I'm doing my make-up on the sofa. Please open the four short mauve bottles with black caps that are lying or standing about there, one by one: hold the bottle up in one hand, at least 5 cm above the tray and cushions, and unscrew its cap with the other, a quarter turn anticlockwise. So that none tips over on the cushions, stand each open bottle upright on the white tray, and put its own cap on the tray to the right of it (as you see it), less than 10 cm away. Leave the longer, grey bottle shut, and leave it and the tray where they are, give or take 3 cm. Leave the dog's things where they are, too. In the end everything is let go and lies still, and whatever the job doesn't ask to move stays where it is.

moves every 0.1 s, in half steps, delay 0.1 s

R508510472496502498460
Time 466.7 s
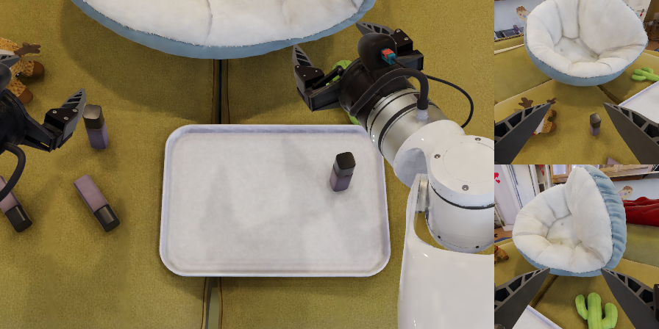C565 R527684379463532587592499540087e541667236 L441683365534548581588513455087e433668230

R513522445492504498460
R513522455494504498469
R513522453492506498488
R517522443488508495500
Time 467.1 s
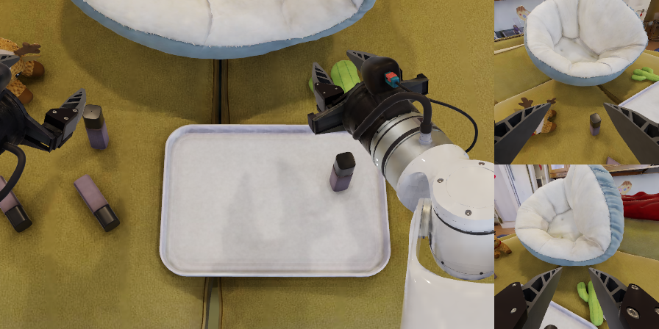C565 R529687370466537586593499537044e540669229 L441683365534548581588513455087e433668230

R520526437486508495500
R520526437488510495500
R520526433488510495500
R516528435486508495500
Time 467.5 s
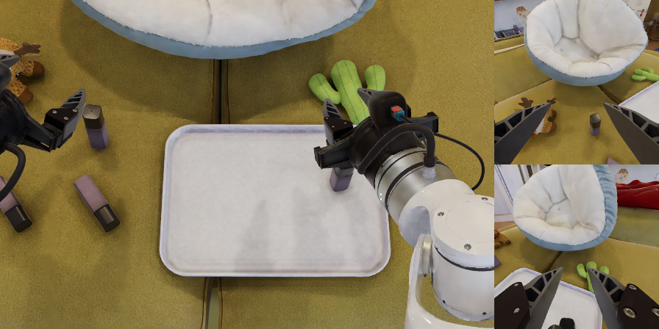C565 R533693358472546584595500532044e539670219 L441683365534548581588513455087e433668230

R518526437486508495500
R517524441488508495500
R515522447490508495500
R512516459492506498500
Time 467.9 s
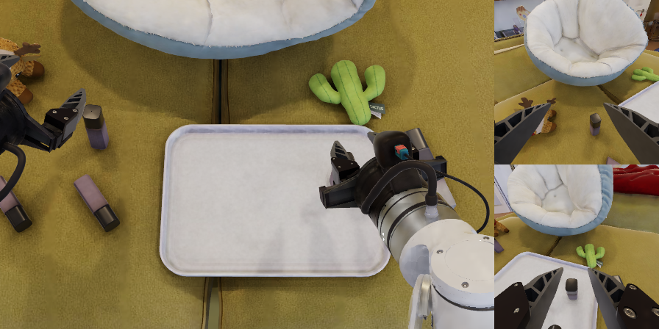C565 R536697347477553582596499527044e538669211 L441683365534548581588513455087e433668230

R510512467494504498500
R510510473
R507510476496502500500
R507508480
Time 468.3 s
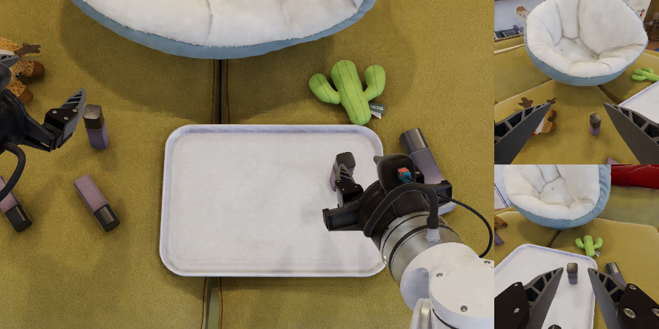C565 R537699341480556580597499525044e537668205 L441683365534548581588513455087e433668230

R505506484498502500500
R503506484e487498489
R505506486498502498500
R505506486
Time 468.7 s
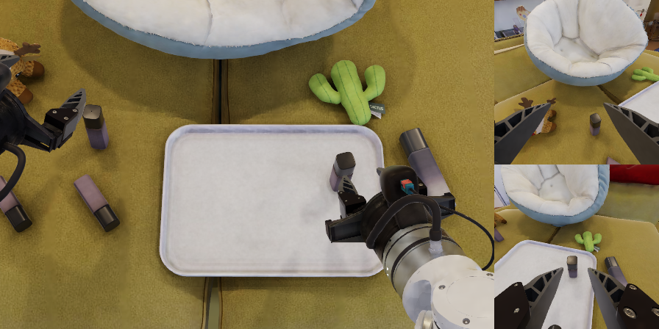C565 R538700338481557580597499524044e536668203 L441683365534548581588513455087e433668230

R505504490
R502502496
hold
hold
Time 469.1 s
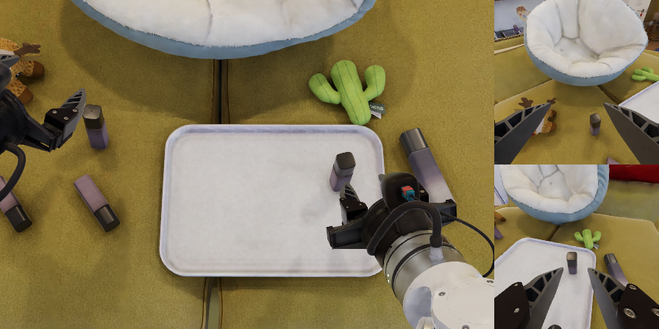C565 R538701337482558579597499524044e536668203 L441683365534548581588513455087e433668230

hold
R489512519
R478526539500498498500
R471534548
R477534551
R486528539
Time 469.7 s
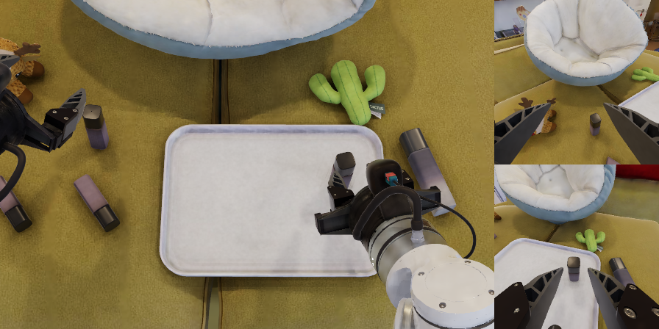C565 R535706344482558579597498524044e535669207 L441683365534548581588513455087e433668230

R488520527
R493510514500500500467
R496502506500500500467
R498500502500500500479
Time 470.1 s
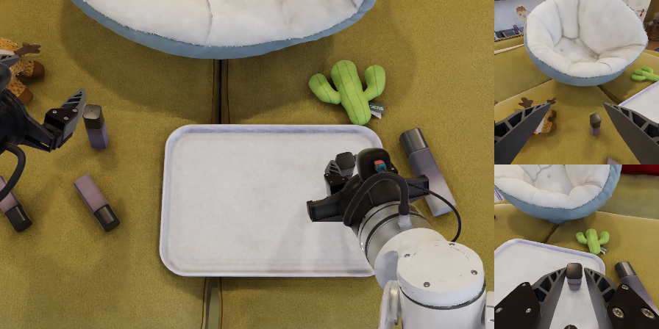C565 R534710348482558579597498524029e534670212 L441683365534548581588513455087e433668230

R498500502500500500485
R498500502500500500485
R498500502500500500485
R496472500 L519502477502502502460
R496444500500498500490 L537504454502504502460
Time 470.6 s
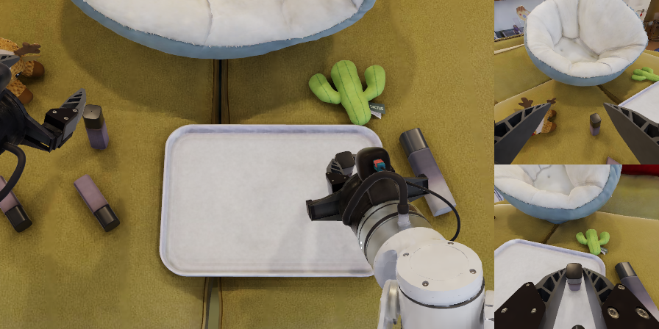C565 R534709348482559579597498524026e534670212 L442683365534548581588514455080e433668229

R496446504 L535506458500504500470
R480454501508492500490 L530506460502506502489
R456454491510484503490 L537504454504508504500
R445446489512480503490 L545508443504510506500
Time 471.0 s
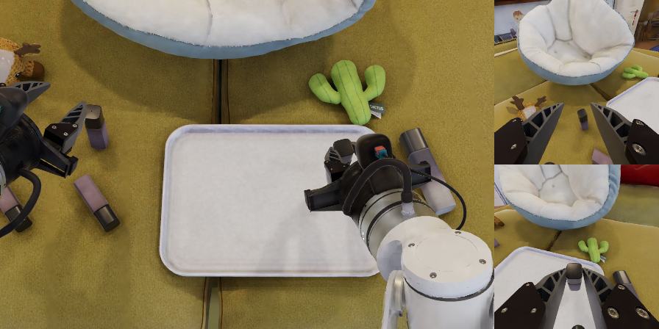C565 R529698348477555580596498529026e535670212 L449683355537547580586517451044e436669220

R468466494508488500490e494500492 L530508464504506504500
R458480492508488500490e487500489 L528508464504506502500
R443484489512484503490 L535506456504508504500
R425484484514478505490 L543506444504510504500
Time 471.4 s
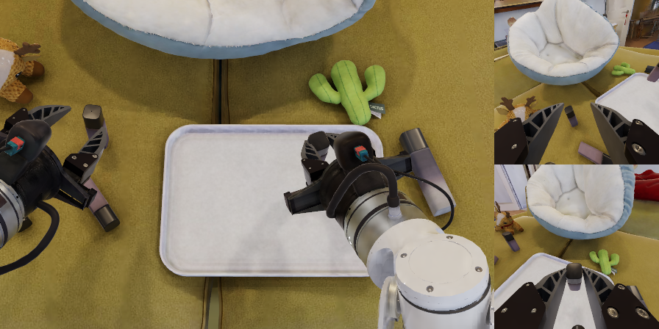C565 R520692347468549581592496539026e535669210 L456684347539545580583521448044e437669211

R449492487508486504490 L530504462502506504500
R449494487506486502490 L528506464502506504500
R435488486510482503490 L535504458504508504500
R423488483512478503490 L541508448504510504500
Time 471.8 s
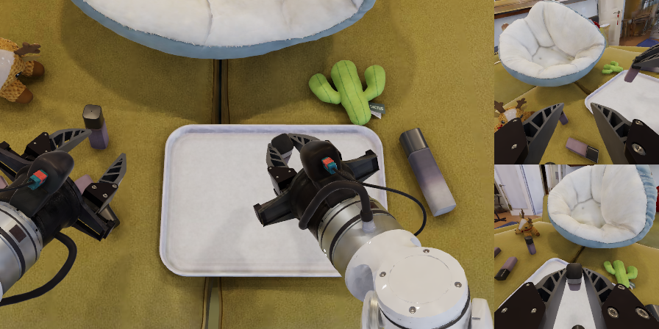C565 R510690345460544580588495547026e534669207 L461684341542545579579525445044e438669204

R449494487508486502490 L528508464502508504500
R449496487508486502490 L524508473502508504500
R437492486510482503490 L525506477504508504500
R429492484510480505490 L527508476504508504500
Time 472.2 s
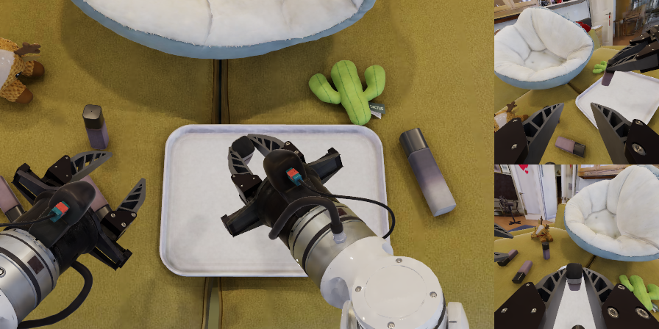C565 R496688342448536578581492558026e534669206 L468685333545544578575529440044e438667197

R449494487508486502490 L519506479504506504500
R459496490506490502490 L515506489504506504500
R463496490504490502490 L514508497504506504500
R464498492504492502490 L512508499502506502500
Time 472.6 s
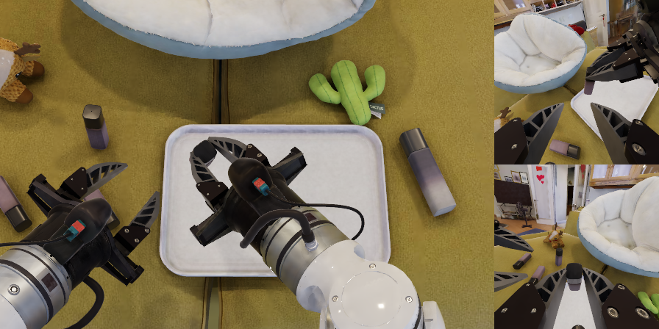C565 R487686340441532575576490564026e534669206 L472686331548543577571532438044e437667195

R470496494504494500490 L510506501502506502500
R476496495504494500490 L508502500
R482494497504494500490 L506502500
R484496497 L506502500502502502500
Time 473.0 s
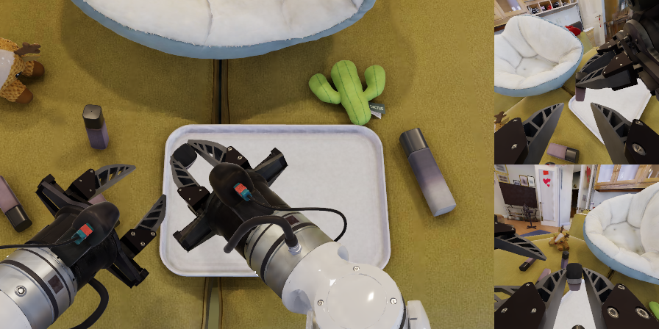C565 R483686339439530573574489566026e534669206 L473687331549543576569533436044e436667195

R488496497 L504502500
R494498498 L506504504502504502500
L506506508
L507504510502504502500
